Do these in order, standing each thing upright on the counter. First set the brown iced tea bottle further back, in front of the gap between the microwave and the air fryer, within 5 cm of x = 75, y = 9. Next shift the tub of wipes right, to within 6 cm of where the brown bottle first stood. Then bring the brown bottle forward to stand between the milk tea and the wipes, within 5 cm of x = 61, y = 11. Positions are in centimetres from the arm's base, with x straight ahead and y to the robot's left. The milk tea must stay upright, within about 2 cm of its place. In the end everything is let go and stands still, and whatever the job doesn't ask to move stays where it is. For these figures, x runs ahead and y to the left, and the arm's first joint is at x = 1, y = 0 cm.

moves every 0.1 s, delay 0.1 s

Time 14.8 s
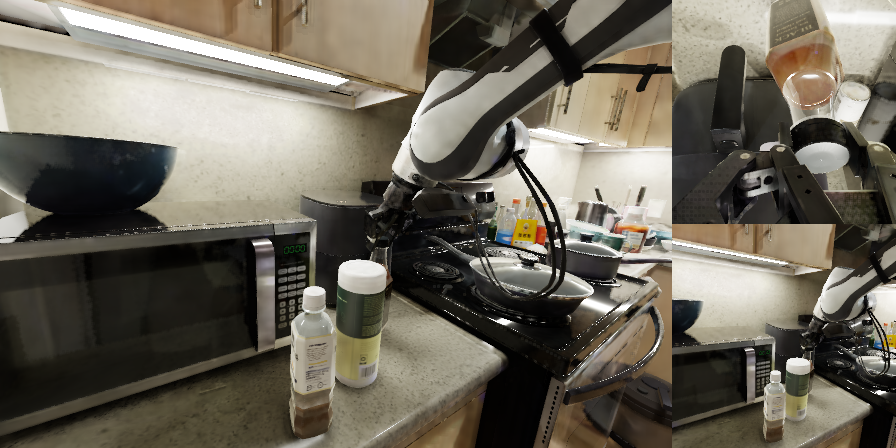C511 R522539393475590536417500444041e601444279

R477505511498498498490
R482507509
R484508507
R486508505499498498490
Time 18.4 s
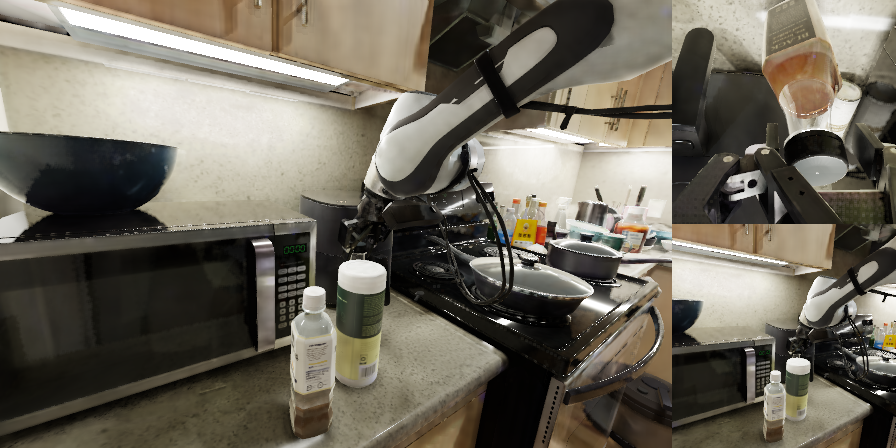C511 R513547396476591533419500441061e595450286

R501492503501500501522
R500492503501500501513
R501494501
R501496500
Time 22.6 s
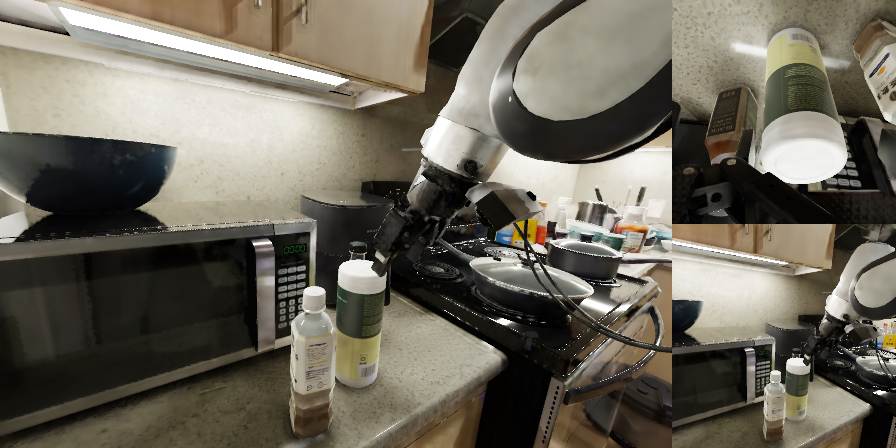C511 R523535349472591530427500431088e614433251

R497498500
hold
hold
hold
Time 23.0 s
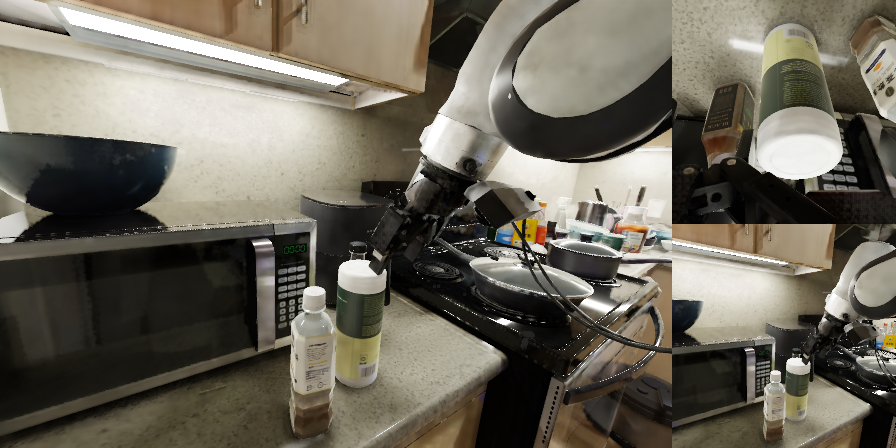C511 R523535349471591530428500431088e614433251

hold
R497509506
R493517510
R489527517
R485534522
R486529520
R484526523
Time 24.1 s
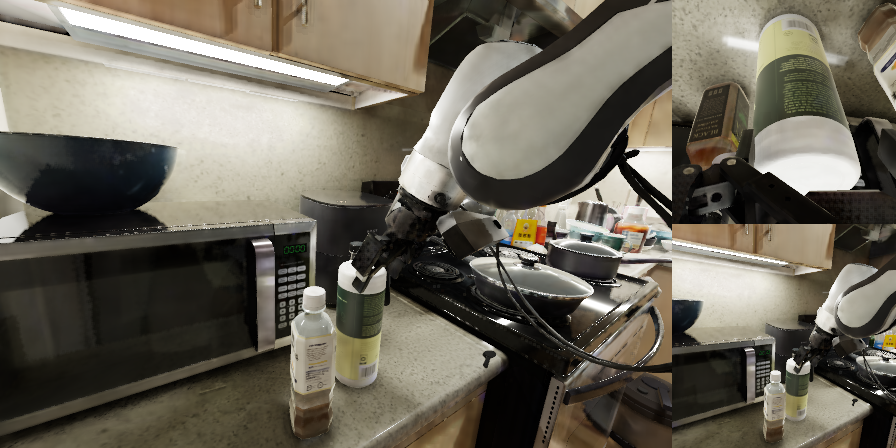C511 R517545355470591529428499430088e607436261

R489512520
R492511518
R493511517
R493511516
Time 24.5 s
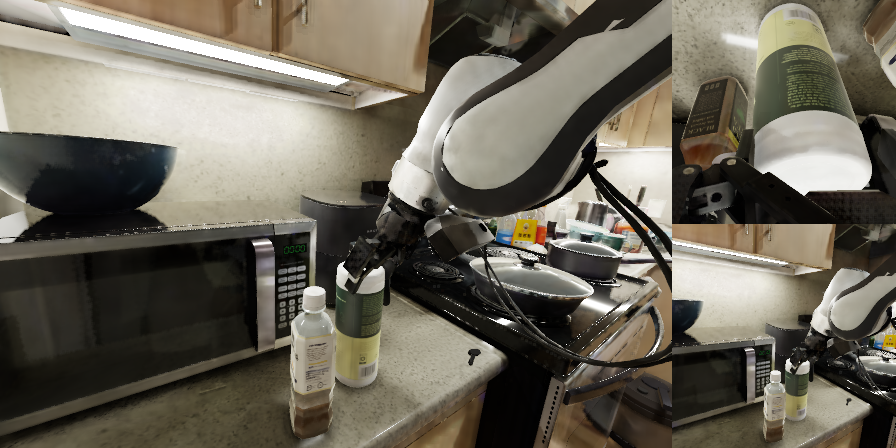C511 R514547358470591529429499430088e605437265

R492510515
R492511515
R492510515
R494509513
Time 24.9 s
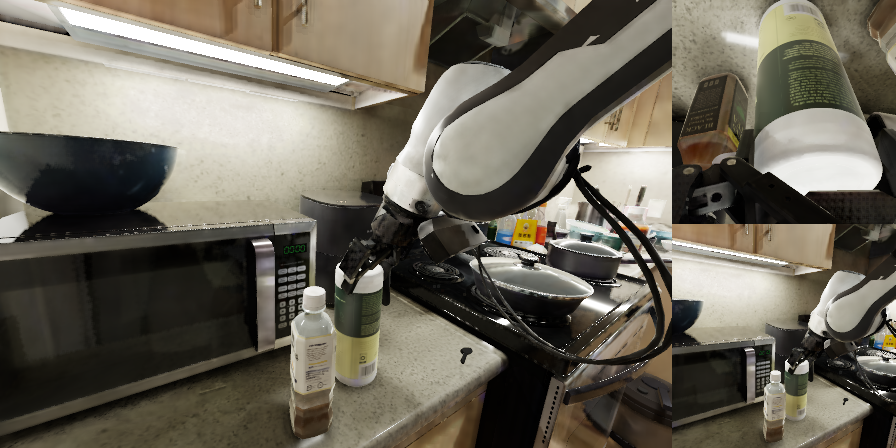C511 R513548360470591529429499430088e603438267

R496508511
R497508509
R498507508
R498507508
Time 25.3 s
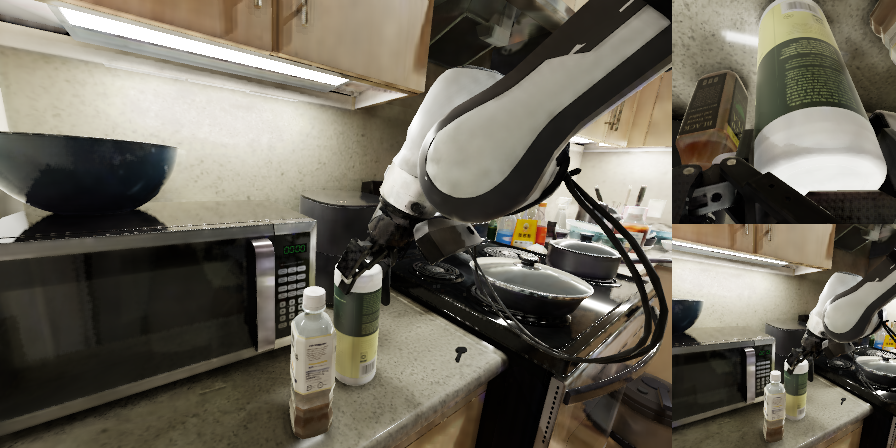C511 R512549360470591529429499430088e603439268

R498507508
R498506507
R498505505
R499502503
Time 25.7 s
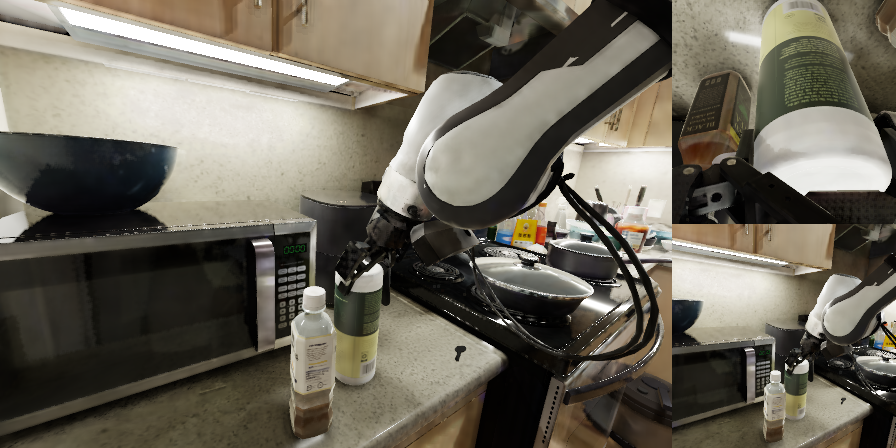C511 R512550362471591530428500431088e602439269

hold
hold
R501498499
R501498499
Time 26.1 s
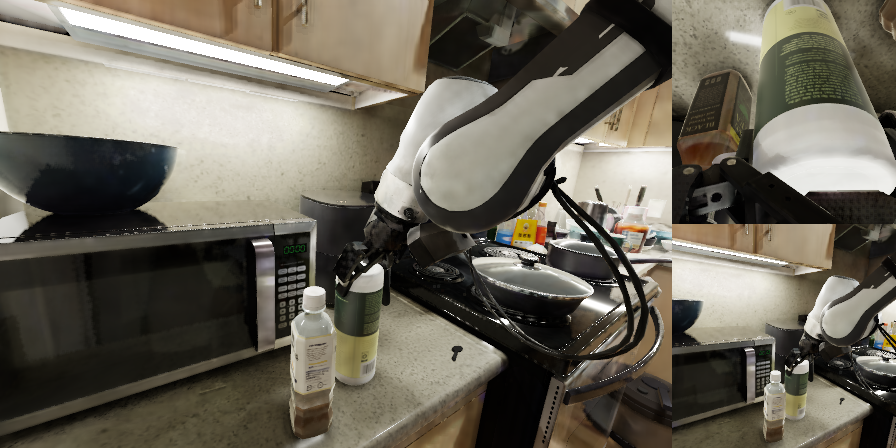C511 R511550363471591530428500431088e601440270

R501498499
R501498499
R501498499
R502499498
R502499498
R502499498
R502499498
R502499498
R502499498
R502500498
R502501498
R502501498
R502501498
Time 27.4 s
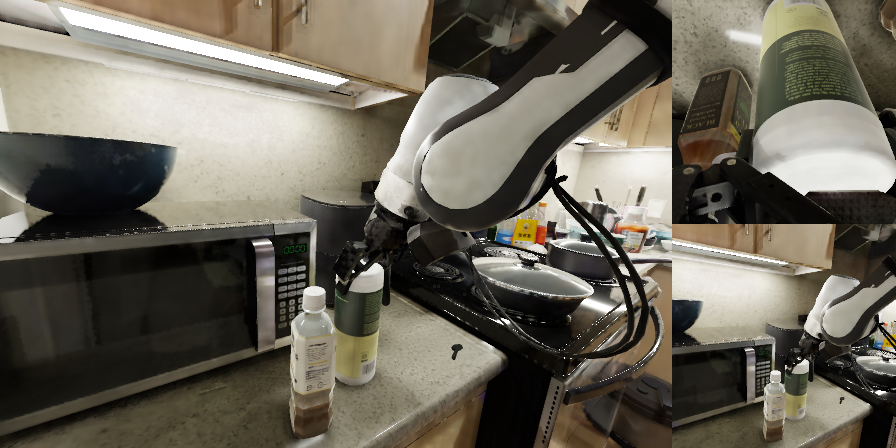C511 R512550363471591530428500431088e601440270

hold
R500500500500500500460
R500500500500500500460
R499500500500500500460
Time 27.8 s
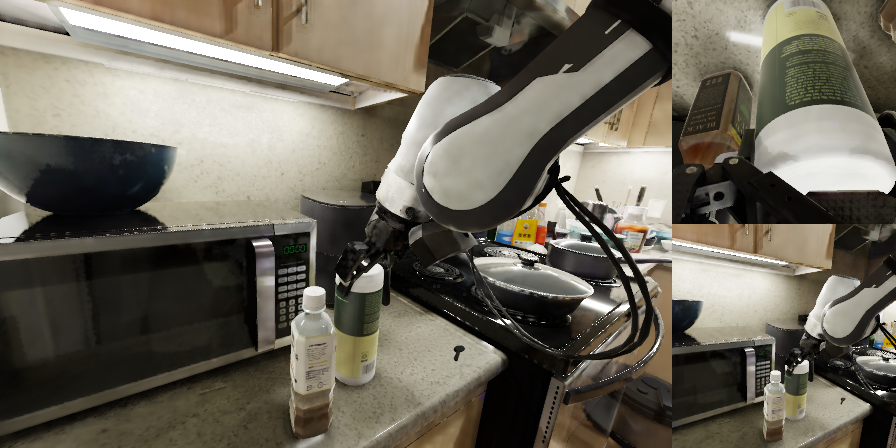C511 R512550362471591530428500431086e602439270

R499500500500500500460
R499500500500500500460
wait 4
R500494500
R500488500
R500483500
R500478500
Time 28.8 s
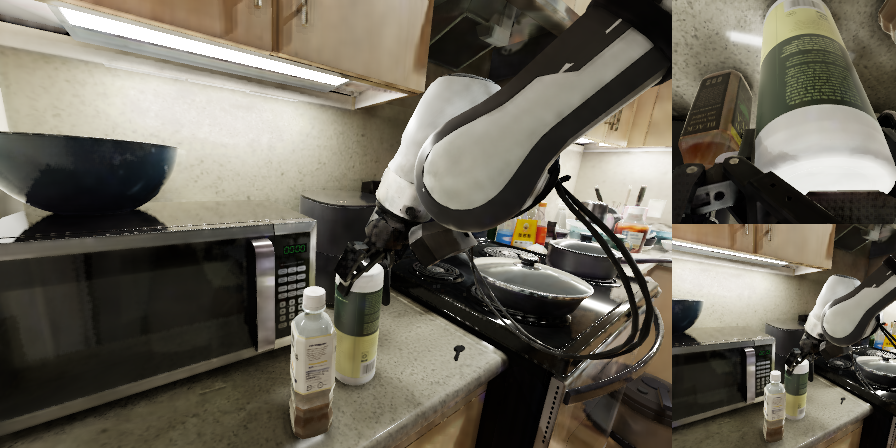C511 R512550362471591530428500431086e602439269

R499480501
R499484501
R498488501
R498492501
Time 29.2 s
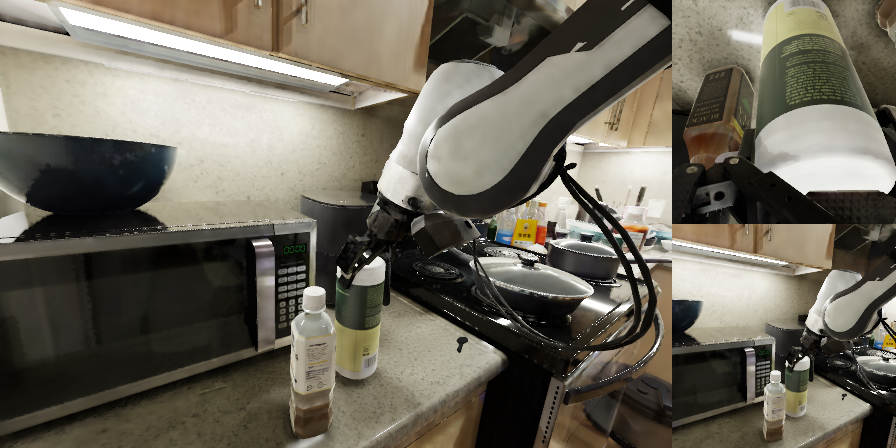C511 R512547362472591531428501431086e603438268

R498493502
R498493502
R498493502
R498494502
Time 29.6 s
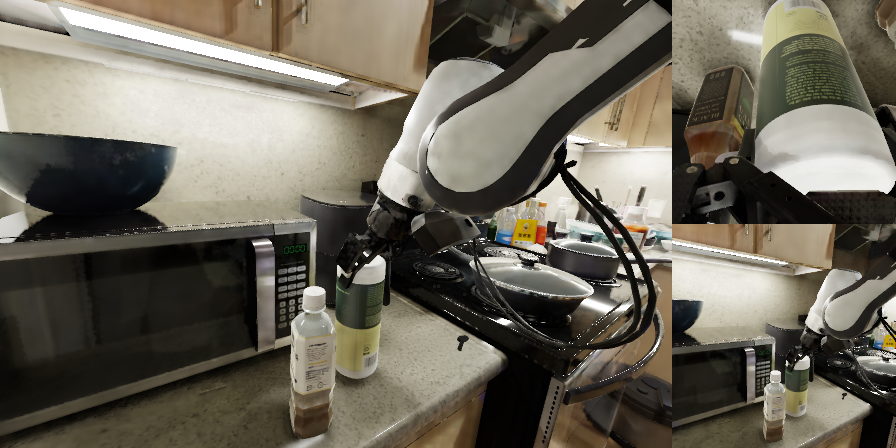C511 R512546362472591531428501431086e603438267

R498496501
R499498500
hold
hold
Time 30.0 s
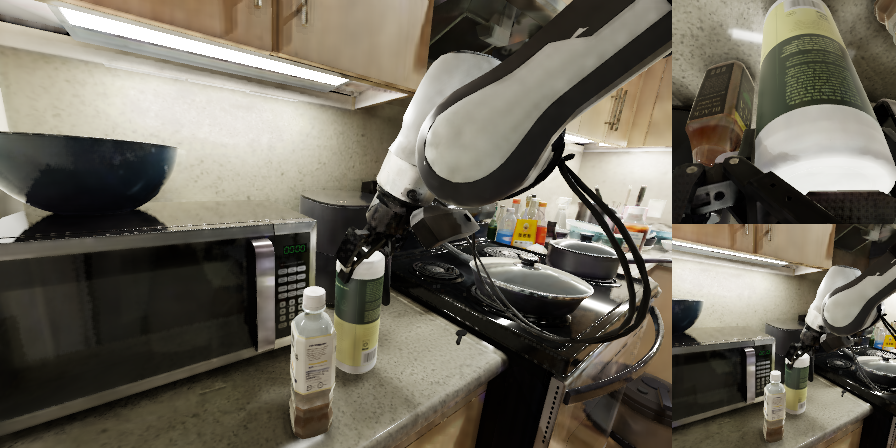C511 R512545362472591531427500431086e603438267

hold
hold
hold
hold
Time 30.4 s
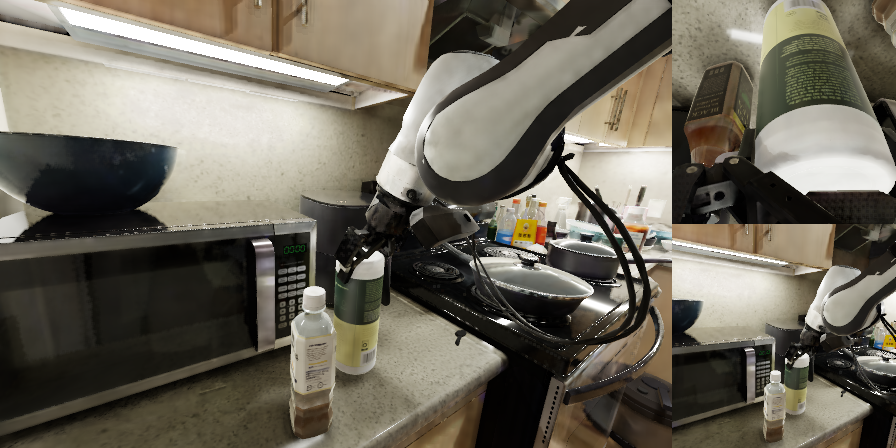C511 R512545362471591530427500431086e603438267

hold
hold
R510501507500501500490
R518501513500503500490
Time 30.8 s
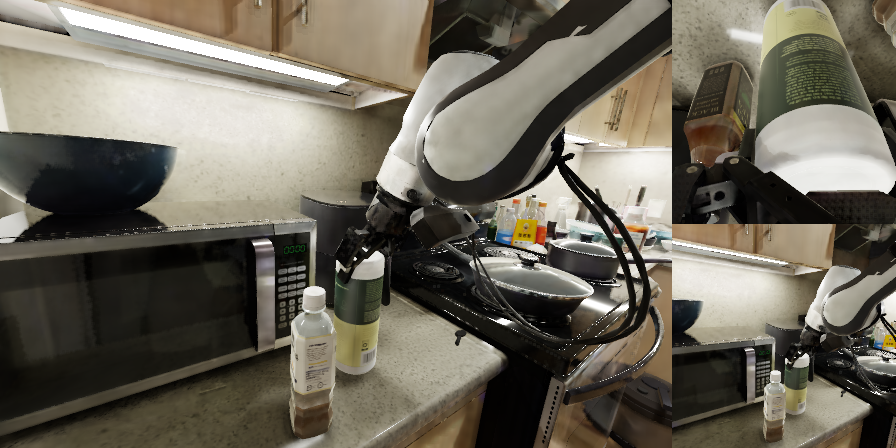C511 R512545362471591530428500431086e603438267

R530501520500506500490
R537501524501508500490
R541501525501508500490
R541500525501508500490
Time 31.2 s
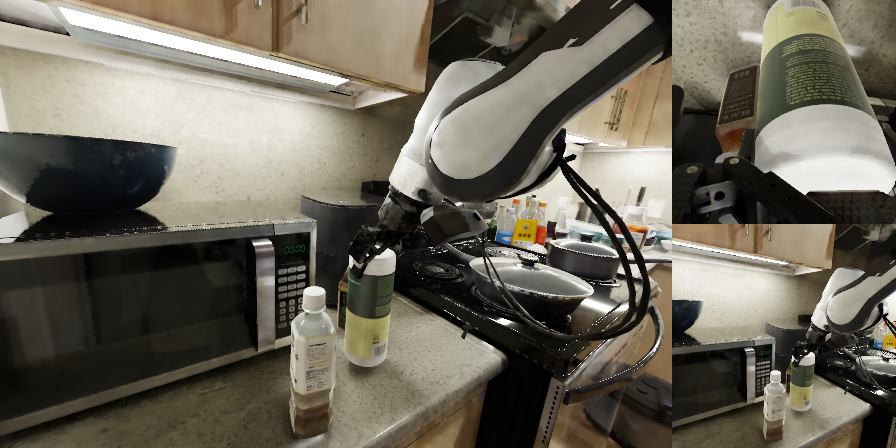C511 R521545370474591532423500436086e605438268

R541499526501508500490
R539499526501508501490
R538499528501509501490
R537499530501509500490
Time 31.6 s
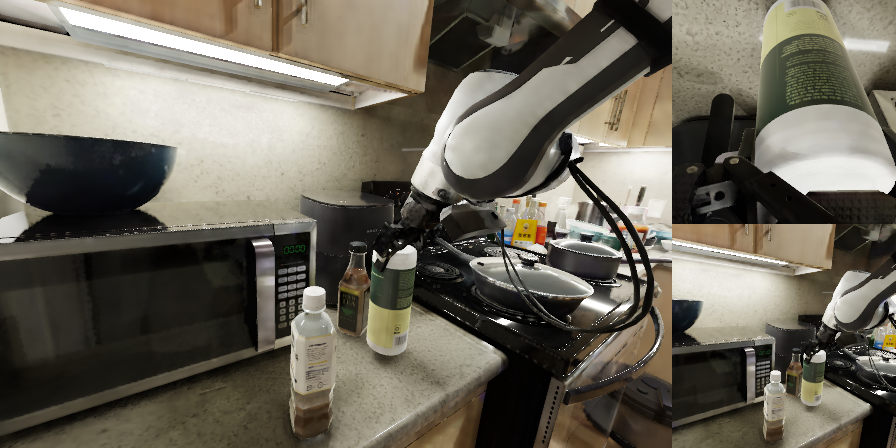C511 R533545378476591534418500443086e607438270

R535499532501509500490
R533499535501509500490
R529500535501508500490
R524502533500507500490
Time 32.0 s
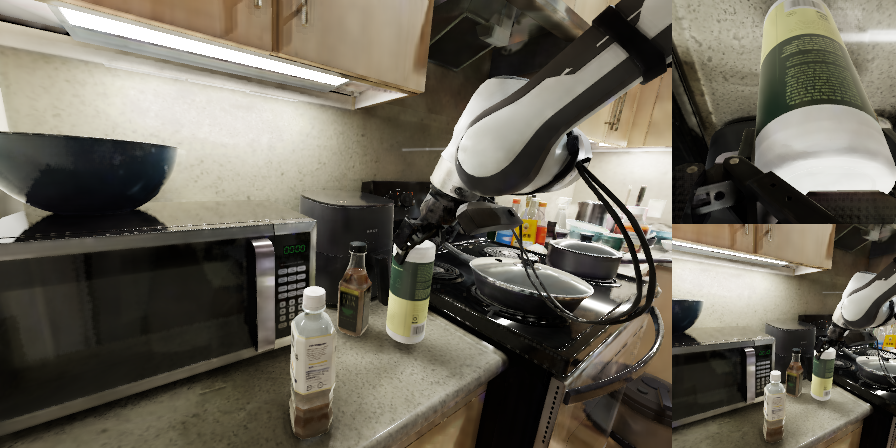C511 R543544386479591536414501449086e608438271

R515504526500505500490
R510508522500504500490
R507511519500503500490
R506512518500503500490
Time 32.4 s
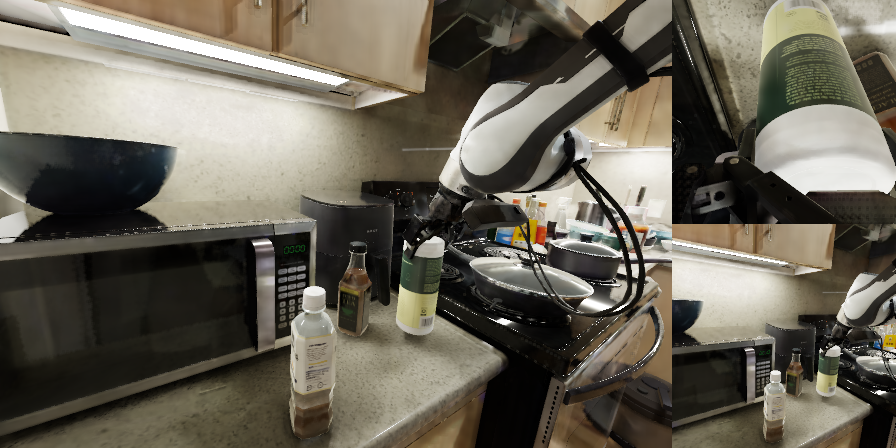C511 R550544392481591538411500454086e609439273

R506512518500503500490
R505510516
R502510513
R500511511
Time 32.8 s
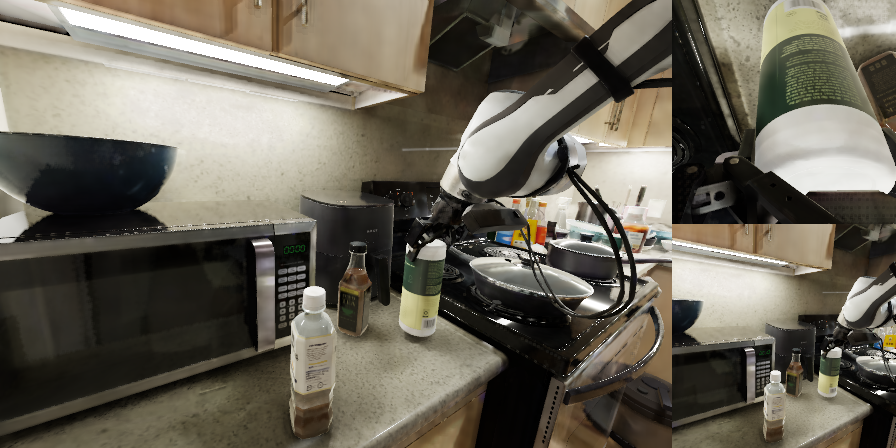C511 R552547395482591537410500456086e608440275

R498512509
R498513509
R498512509
R498509510
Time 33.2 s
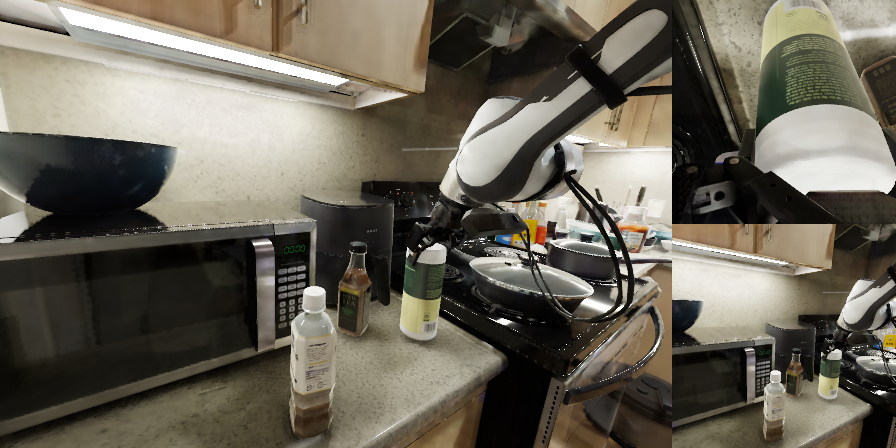C511 R552549395483592536410500457086e608441277

R498506510
R498504510503501501490
R498503510503501501490
R498503509503501501490
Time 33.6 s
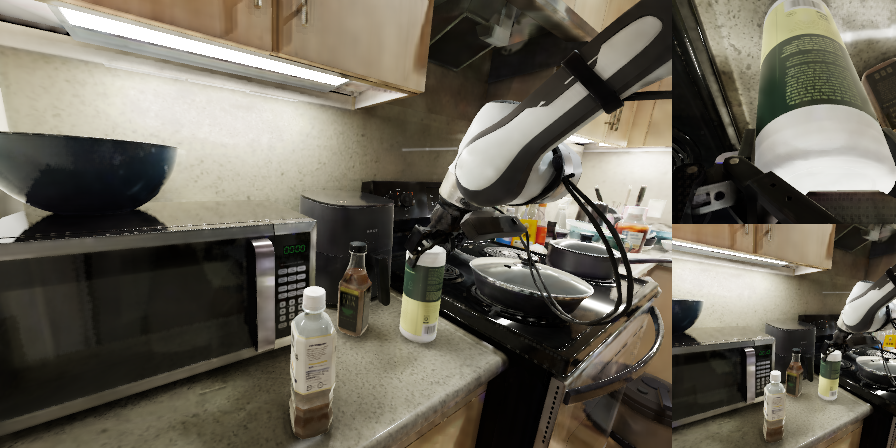C511 R552550395483592536410500457086e607441278

R498503508
R498503505
R497501503
R498501500
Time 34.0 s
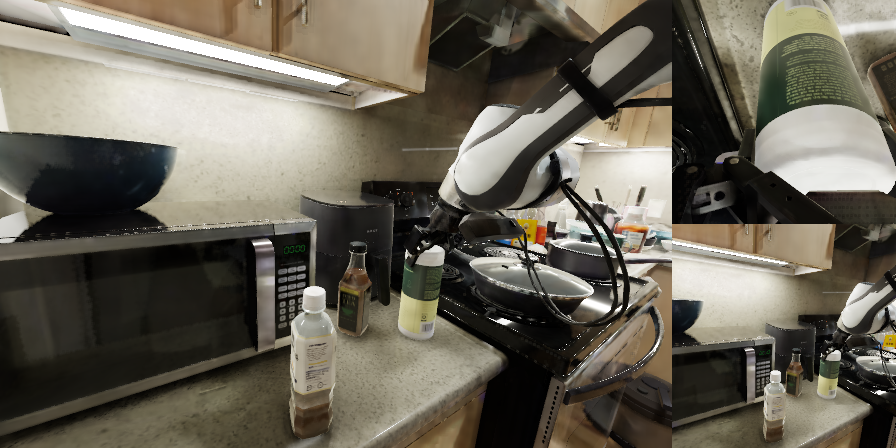C511 R552550398482591539410500457086e607442279

R498502499
R499502498
R500502498
R500502498
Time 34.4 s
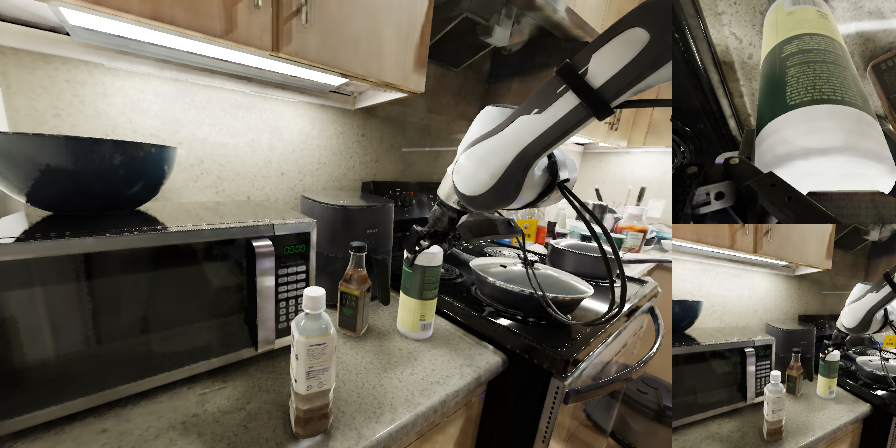C511 R552550398482590539410500457086e607442279

R500502498
R501502498
R501502498
R501502498
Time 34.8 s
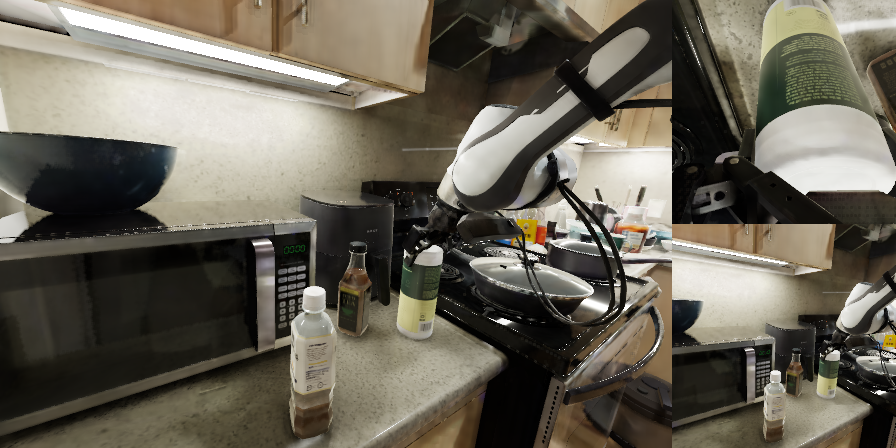C511 R552550398482590539410500457086e607442279

R501502498
R501502498
R501502498
R501502498
R501502498
R501502498
R501502498
R501501498
R501501498500500500514
R501501499
R501501499
R500501499
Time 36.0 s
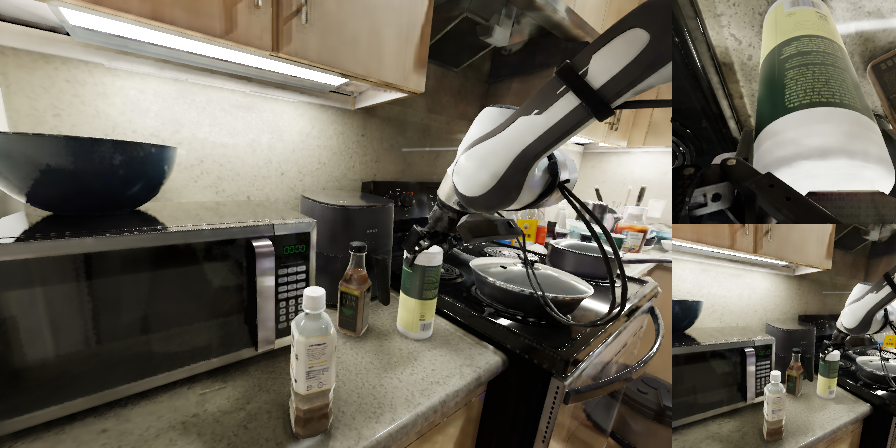C511 R552552397482591538409500458088e607442279

R499497502
R499495503
R499495503
R499496503
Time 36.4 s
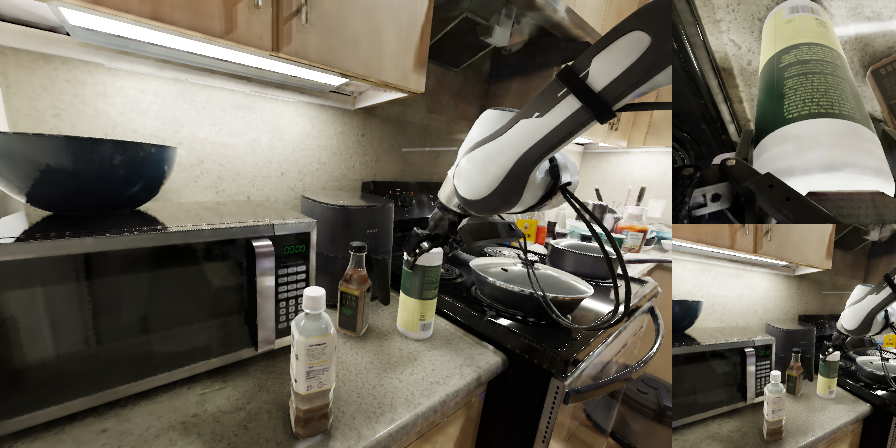C511 R552552397482591538409500458088e607442279

R500496502
R500497502
R502490496
R505483491
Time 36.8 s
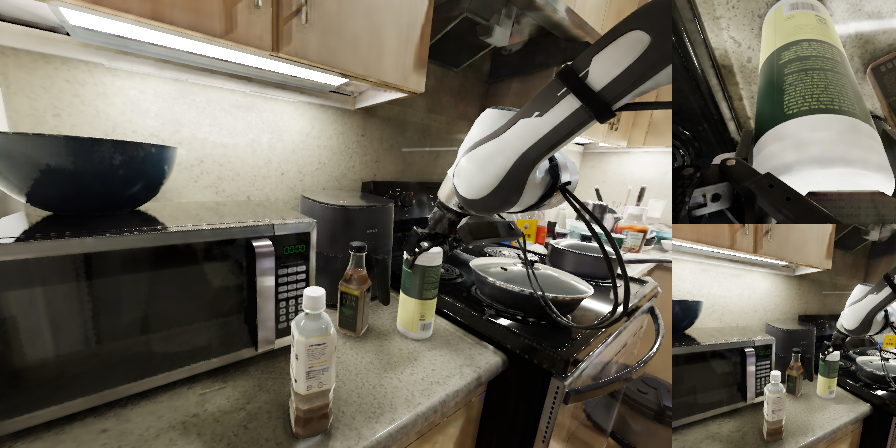C511 R552551397482590539409500458088e607442278

R509471482
R514461472
R505457466498498499500
R494456464497496498500
